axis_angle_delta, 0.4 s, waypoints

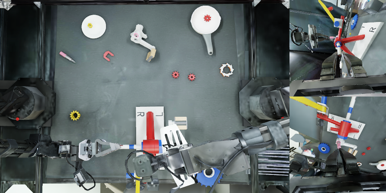R -149 -82 218, -14 4 -99, 96 27 -12, 0. L -149 93 144, 2 -100 1, -20 -1 -98, 14. Camera -21 -3 832, 6 1 -100, 0 -100 -1

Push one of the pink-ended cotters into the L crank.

right position: -0.1 0.1 -0.5; rotation: -1.00 0.01 0.09 0.2
left gripper: 0.9
